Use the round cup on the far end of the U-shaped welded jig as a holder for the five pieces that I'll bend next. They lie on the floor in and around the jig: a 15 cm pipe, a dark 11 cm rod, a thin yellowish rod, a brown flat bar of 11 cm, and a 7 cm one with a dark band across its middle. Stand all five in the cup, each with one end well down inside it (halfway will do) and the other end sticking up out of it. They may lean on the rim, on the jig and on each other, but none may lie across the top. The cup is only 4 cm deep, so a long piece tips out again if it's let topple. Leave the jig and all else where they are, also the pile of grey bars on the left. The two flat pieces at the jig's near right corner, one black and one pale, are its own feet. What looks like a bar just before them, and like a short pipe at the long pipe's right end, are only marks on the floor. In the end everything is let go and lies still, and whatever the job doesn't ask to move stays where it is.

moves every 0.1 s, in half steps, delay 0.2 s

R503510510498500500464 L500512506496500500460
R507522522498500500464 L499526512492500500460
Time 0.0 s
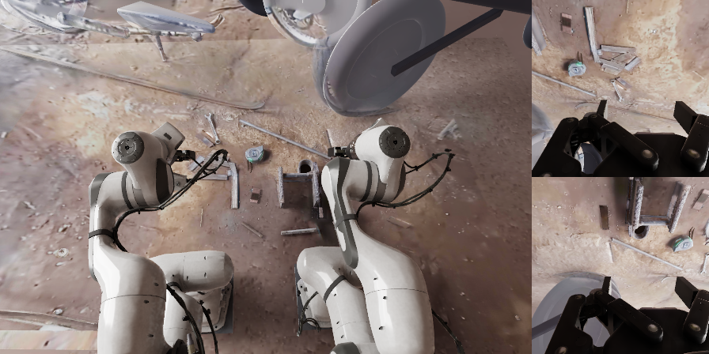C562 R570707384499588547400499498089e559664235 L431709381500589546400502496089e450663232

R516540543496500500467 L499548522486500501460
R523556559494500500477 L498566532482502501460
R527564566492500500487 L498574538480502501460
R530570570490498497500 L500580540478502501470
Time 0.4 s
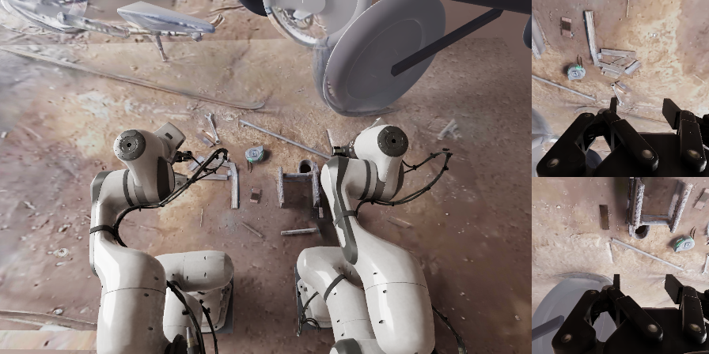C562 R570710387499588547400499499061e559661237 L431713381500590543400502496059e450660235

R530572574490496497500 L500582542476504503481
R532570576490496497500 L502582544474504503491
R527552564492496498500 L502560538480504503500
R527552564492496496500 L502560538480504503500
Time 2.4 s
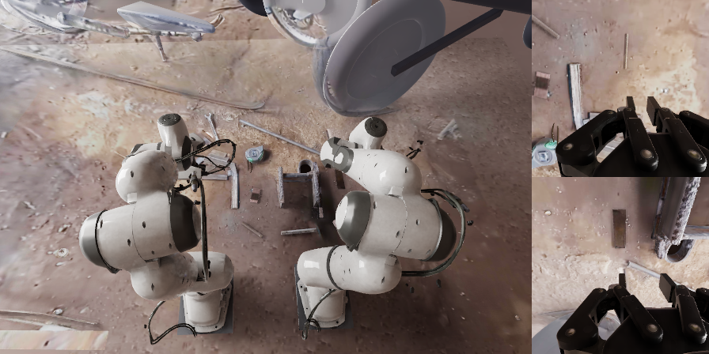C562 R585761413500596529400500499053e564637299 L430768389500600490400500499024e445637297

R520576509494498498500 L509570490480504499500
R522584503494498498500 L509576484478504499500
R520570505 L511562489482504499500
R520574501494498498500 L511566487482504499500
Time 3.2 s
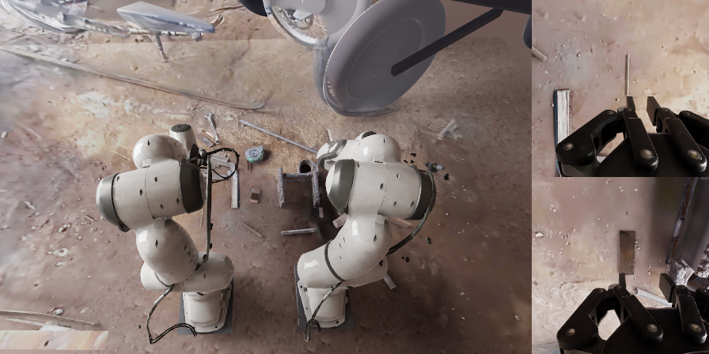C562 R589786410500598521400500499053e562642322 L431790381499595469400499501024e445642320

R518560501 L512552493488504497500
R518554501498498498500 L512548495490502497500
R518548503 L512542497490502495500
R514540505 L512534499492502496500
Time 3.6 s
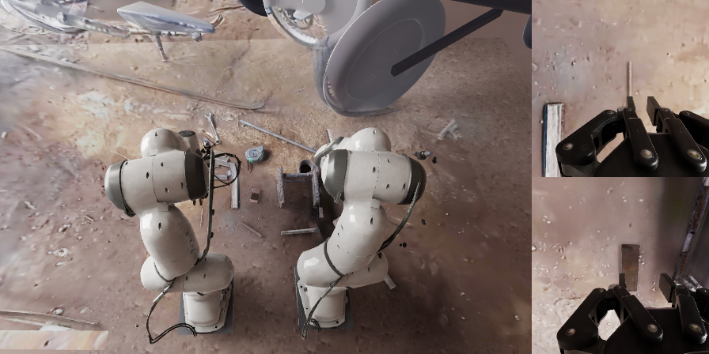C562 R590796407500598518400500498053e562645331 L431799377499592461400499502024e445646329

R512532507500498498500 L512528501494502496500
R512526509 L512522503
R509522511 L512518505
R509520511 L512516505
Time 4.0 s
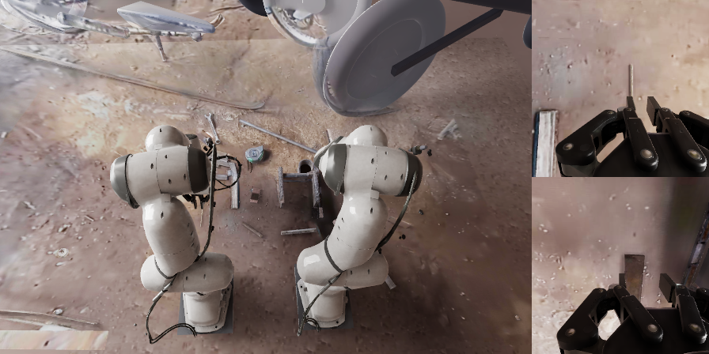C562 R591802405501599517400501498053e563648336 L432805375499590457400500502024e445649334

R509520511 L512516505498502496500
R509520511 L512516505
R509514511 L512512507
R509508513 L512508507
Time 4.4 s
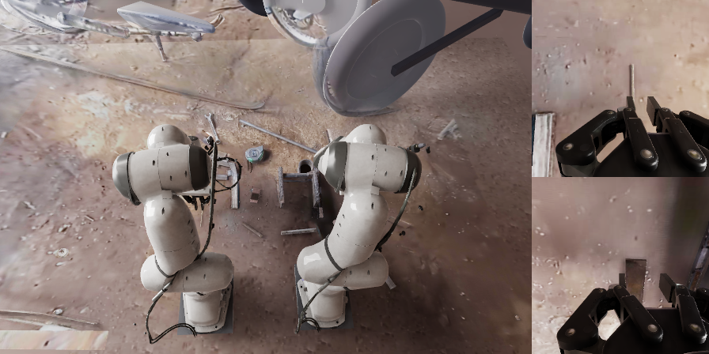C562 R592805405501599516400501498053e564650339 L432807374499590456400500502024e445650336

R509502513 L510504509
R507500512 L510500509
R507498512 L510500509
R507498512 L510500509
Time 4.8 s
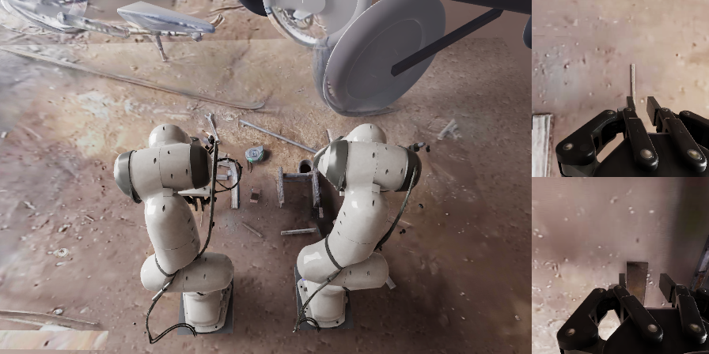C562 R592807405501599516400501498053e565651340 L432809374499589455400500502024e445651338

R505500510 L510500507
R504500506 L506500502
L504500500
hold
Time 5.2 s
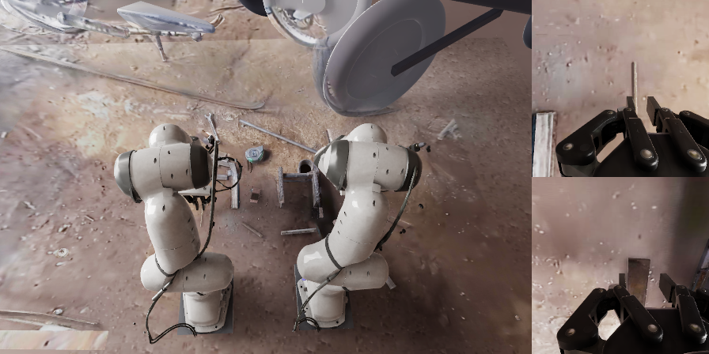C562 R593806406501598517400501498053e565651340 L433809375500590456400501503024e445651338

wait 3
R500510500498500500500
R500520500
R500526500
R500528500
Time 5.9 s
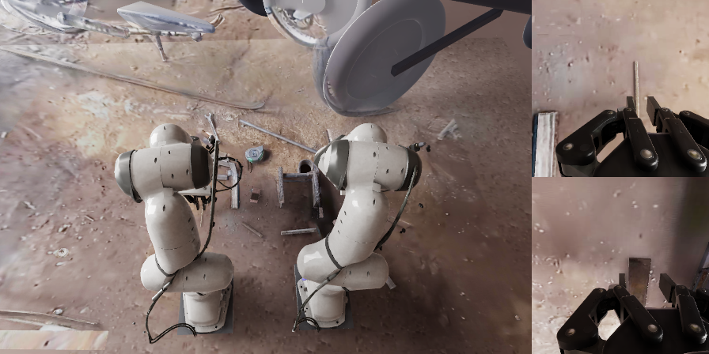C562 R593807406501598517400502497053e565652341 L433809375500590456400501503024e445651338

R502526500
R502524502
R502522502
R502520502
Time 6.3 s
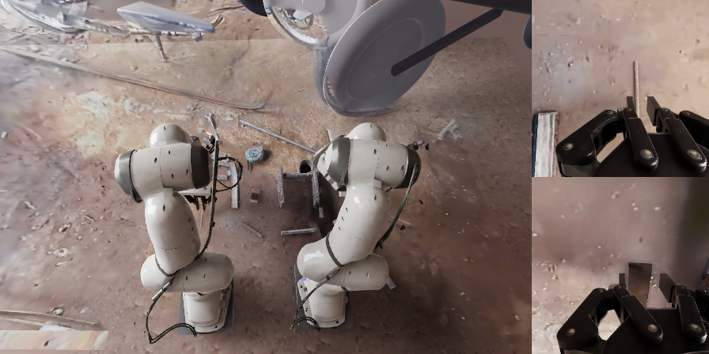C562 R592811406501599517400502497053e567654344 L433809375500590456400501503024e445651338

R502514502
R502508502
R502504502
hold
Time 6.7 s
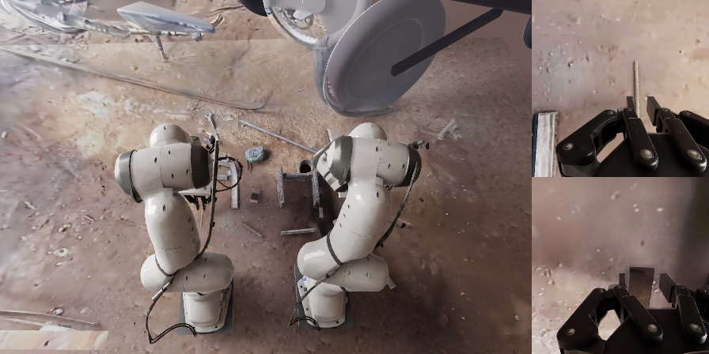C562 R593813406501599517400502498053e568655346 L433809375500590456400501503024e445651338

hold
hold
hold
hold
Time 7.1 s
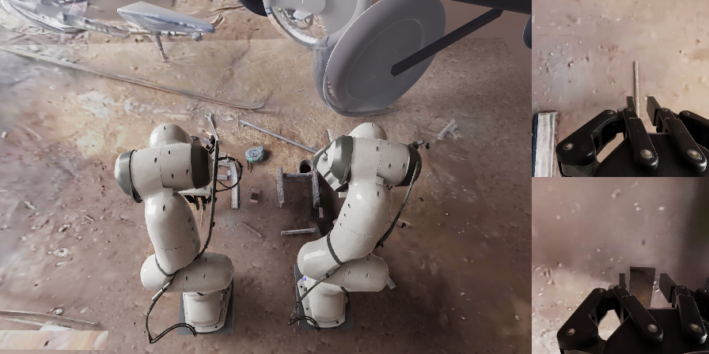C562 R593814406501599517400502497053e569656346 L433809375500590456400501503024e445651338

R500500500500498502460
R502500500500498502460
R502500500500500502460
R500500500500500500460
R496486500498500500466
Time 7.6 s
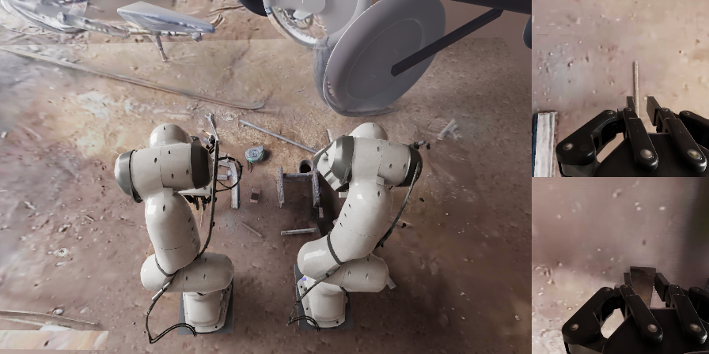C562 R593814406501599517400501497037e569656346 L433809375500590456400501503024e445651338

R494472500496500500466
R484442503490500499466
R480440503490500499490
R468412506484502499490
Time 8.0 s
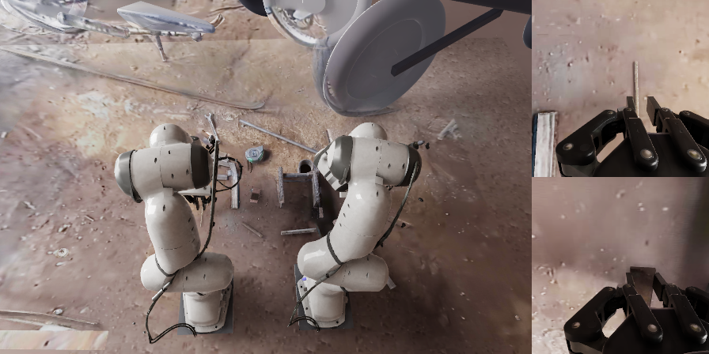C562 R594813406501599516400502496034e567655346 L433809375500590456400501503024e445651338

R450398503472502499490
R440386499462504496490
R432382502454504494490
R430386502450506491490
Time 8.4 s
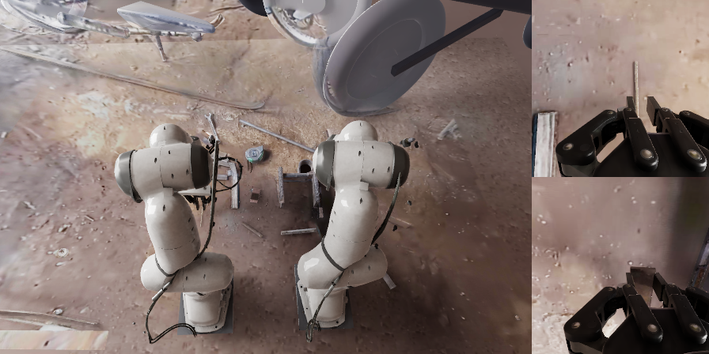C562 R590803409503600506400503494034e558651341 L433809375500590456400501503024e445651338

R438392501448506489490
R448398503447506485490
R456406506445504483490
R460414508443504481490
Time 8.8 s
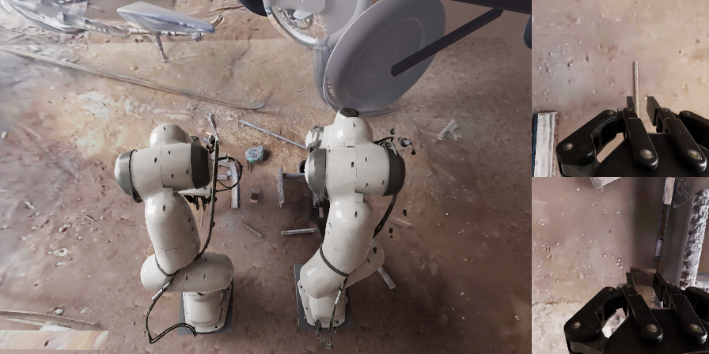C562 R577788410503598482400502492034e552647334 L433809375500590456400501503024e445651338

R461432514443502479490
R461446518441500477490
R459466520441500475490
R457478522441502475490
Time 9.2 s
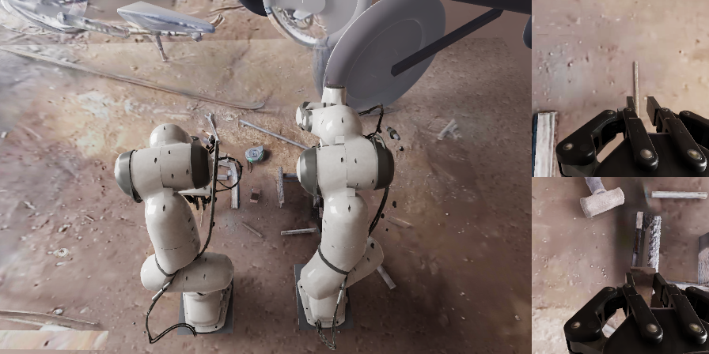C562 R568775411505590457400501491034e547651339 L433809375500590456400501503024e445651338

R457496526443502477490
R461506526447504479490
R473508525459506482490
R481510523467506482490
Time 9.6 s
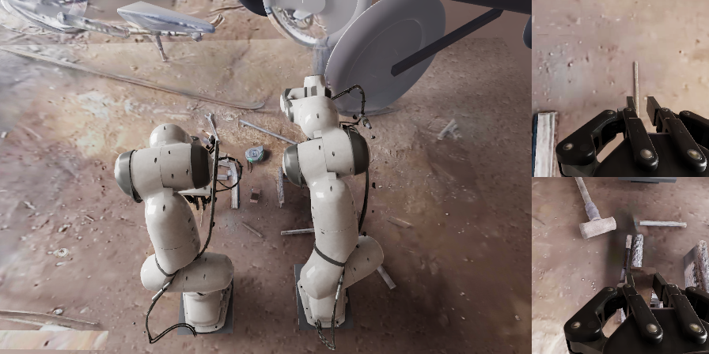C562 R559772412512574434401503486034e540664353 L433809375500590456400501503024e445651338

R487504521473506483490
R489496517477506485490
R491492516481506485490
R491492514485506485490
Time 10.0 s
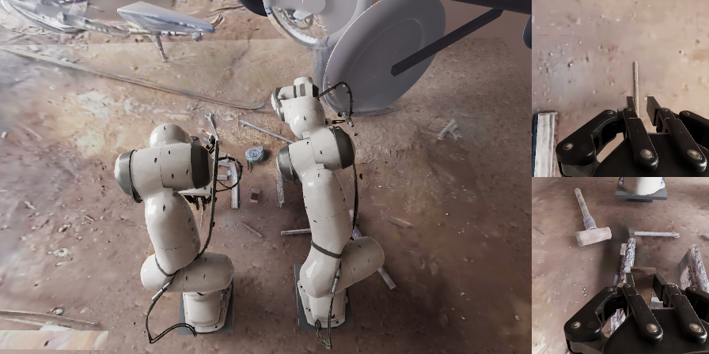C562 R554776414514562423401504485034e538678363 L433809375500590456400501503024e445651338

R495488512489506485490
R497490510491506483490
R498490508491506483490
R498492506493506484490
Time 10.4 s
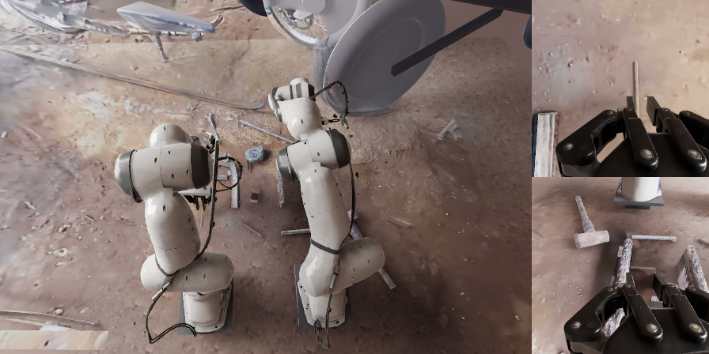C562 R552778415515556419401503484034e538686367 L433809375500590456400501503024e445651338

R500490504495506486490
R502486504495506486490
R504480502497508486490
R504478502497508486490
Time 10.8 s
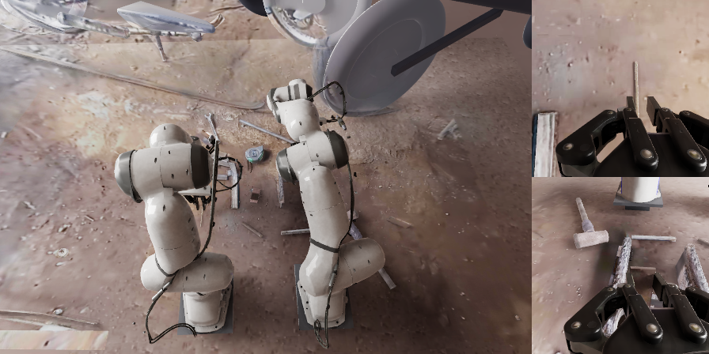C562 R551780416515554417401503484034e538690369 L433809375500590456400501503024e445651338

R504478500499508486490
R504478500499506486490
R504482500499504488490
R504488500499502490490
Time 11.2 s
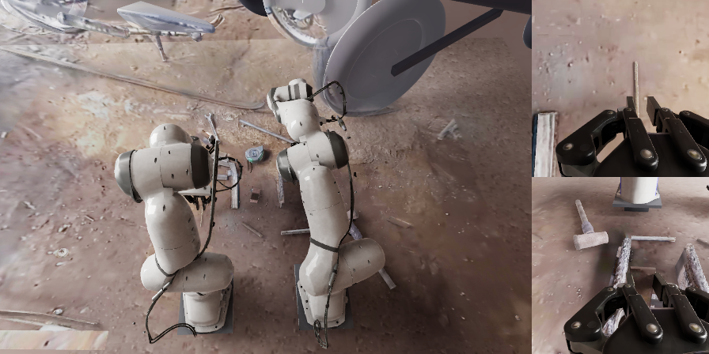C562 R551779416515553417401504485034e538691370 L433809375500590456400501503024e445651338

R506494500498500494490
R506500500
R508502500
R506502498
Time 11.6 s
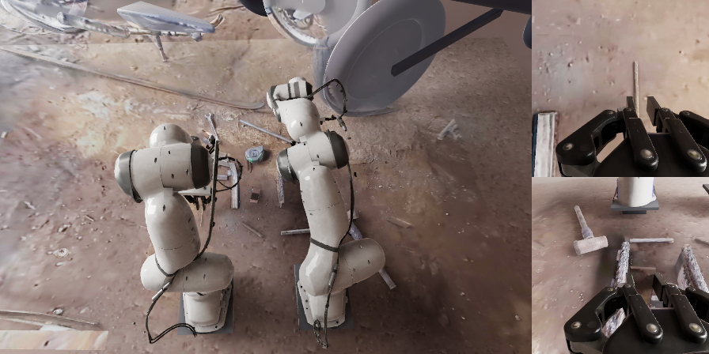C562 R551777416515552416401508487034e538692370 L433809375500590456400501503024e445651338

hold
hold
hold
hold
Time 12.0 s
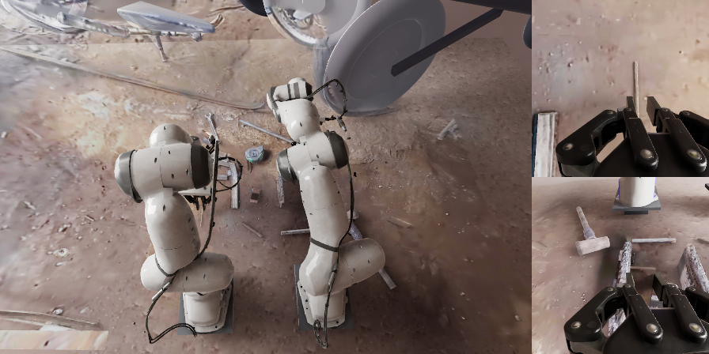C562 R552778416516551416401509487034e538692370 L433809375500590456400501503024e445651338

hold
R498518498
R498534498
R498536498
R498544498
R496546498
R494544500
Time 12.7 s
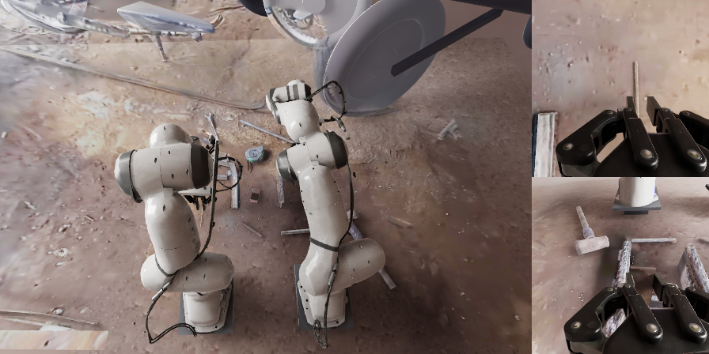C562 R551780415517550415401509486034e538694370 L433809375500590456400501503024e445651338

R494540500
R494534500
R494526500506504500490
R494526500506504500490
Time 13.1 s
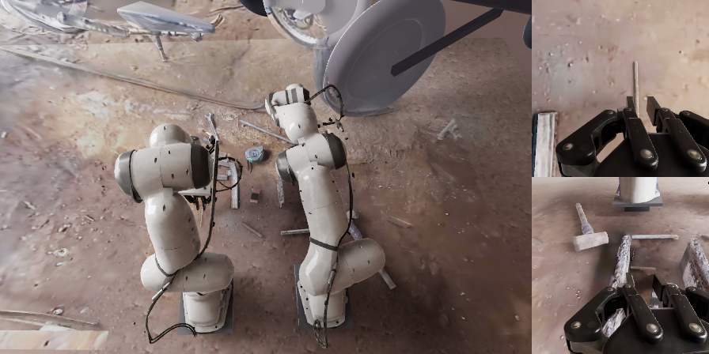C562 R551785415517550415402509485034e538696371 L433809375500590456400501503024e445651338

R494526500506504500490
R492530498
R492528496
R494524496
